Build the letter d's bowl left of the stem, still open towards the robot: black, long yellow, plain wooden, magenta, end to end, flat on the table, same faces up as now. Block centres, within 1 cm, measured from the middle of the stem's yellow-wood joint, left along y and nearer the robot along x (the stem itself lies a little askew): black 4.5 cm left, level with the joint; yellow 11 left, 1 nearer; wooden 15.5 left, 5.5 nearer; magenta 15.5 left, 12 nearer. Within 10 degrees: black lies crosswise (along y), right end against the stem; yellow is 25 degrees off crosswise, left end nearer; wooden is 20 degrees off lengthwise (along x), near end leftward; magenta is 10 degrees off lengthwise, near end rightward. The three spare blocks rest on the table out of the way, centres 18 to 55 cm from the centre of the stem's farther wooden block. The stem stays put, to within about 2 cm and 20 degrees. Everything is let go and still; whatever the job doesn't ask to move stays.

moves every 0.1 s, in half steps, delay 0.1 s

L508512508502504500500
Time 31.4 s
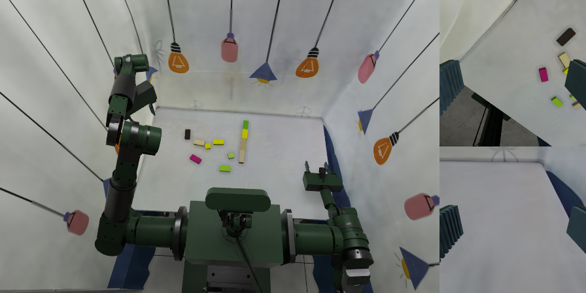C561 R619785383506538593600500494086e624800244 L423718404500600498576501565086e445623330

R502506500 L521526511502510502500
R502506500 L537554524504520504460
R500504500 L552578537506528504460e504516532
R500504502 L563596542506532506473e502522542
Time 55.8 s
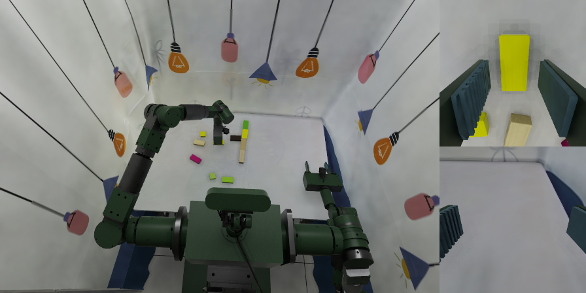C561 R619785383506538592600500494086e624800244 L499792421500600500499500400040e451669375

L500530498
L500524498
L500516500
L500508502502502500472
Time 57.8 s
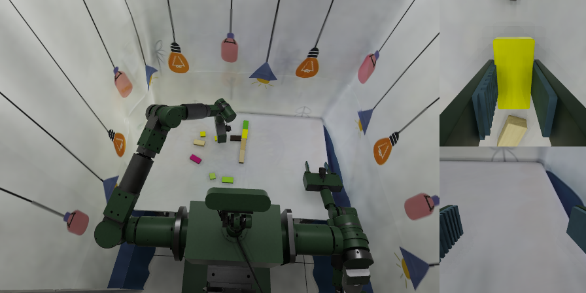C561 R619785383506538592600500494086e624800244 L503789423500600501518501402025e452669375

L521506511500468500490
L510504505500484500490
hold
hold
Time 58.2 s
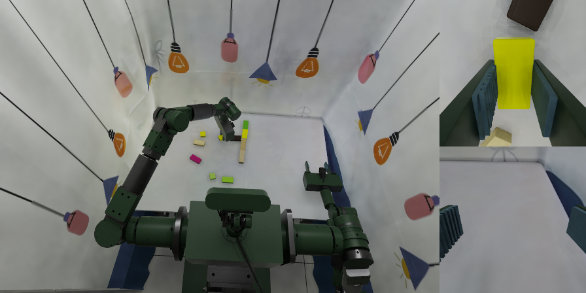C561 R619785383506538592600500494086e624800244 L506790425500600501538501407025e457673375

hold
L500510500
L500522500
L500528498
L500528498
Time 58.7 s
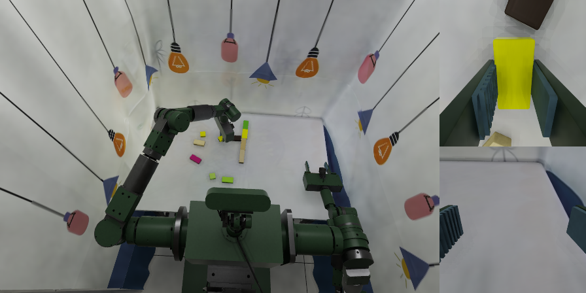C561 R619785383506538592600500494086e624800244 L506793424500600500537500407025e457674375

L500518500
L500510500e491512511
L500506500500500500514e486510509
L498504500500500500513
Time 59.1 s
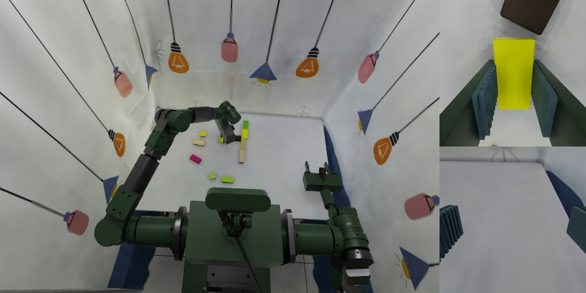C561 R619785383506538592600500494086e624800244 L507797425500600501537501407032e457677377

L498502500500500500505
hold
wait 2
L500482500
L500464500
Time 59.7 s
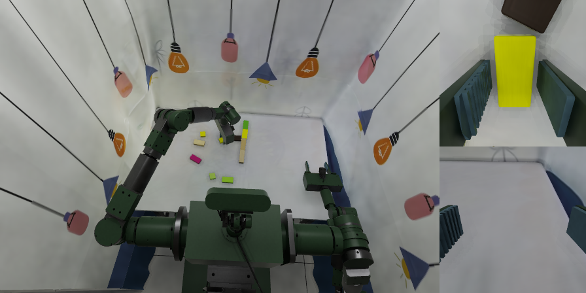C561 R619785383506538592600500494086e624800244 L506796424500600500537500407038e456676377

L492458500500504500500
L482462499500510500500
L442476493500532500505
L403488488500550500505
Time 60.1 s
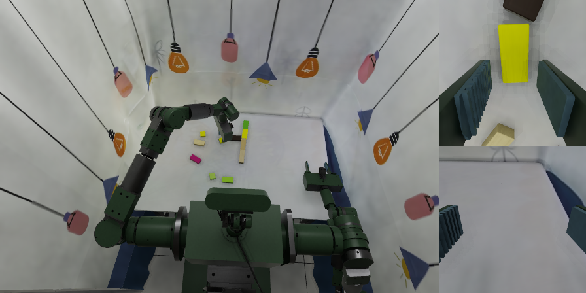C561 R619785383506538592600500494086e624800244 L501789423500600500525500403041e449670376

L379498487500558500500
L373504485500564498500
L405506490500546498500
L442506493500526500500e464482496
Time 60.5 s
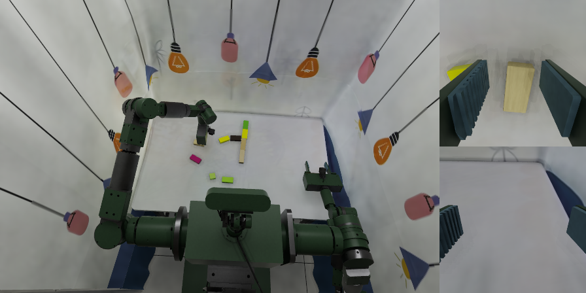C561 R619785383506538592600500494086e624800244 L477790420500600500484500401043e433663377

L476502499502512500500e494488494
L494500500
hold
hold
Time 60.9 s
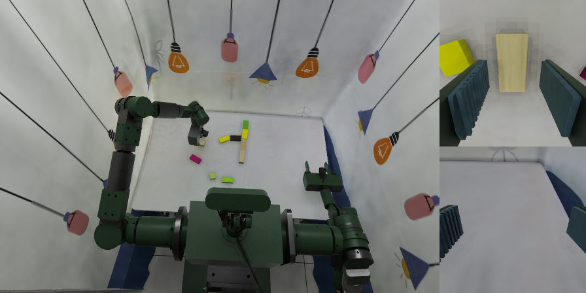C561 R619785383506538592600500494086e624800244 L474791420500600500479500402043e429662377

hold
L500508502
L500518502
L500526500
L500530500
